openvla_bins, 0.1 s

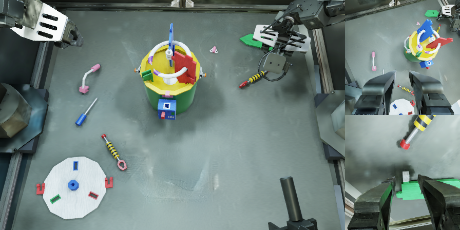R 307 -188 994, 7 28 96, -94 -30 16, 33. L -199 -153 664, 44 4 90, 85 32 -42, 23. Camera 836, -1 -44 -90

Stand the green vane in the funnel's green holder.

128 128 130 128 128 128 130 128 128 128 128 128 128 95
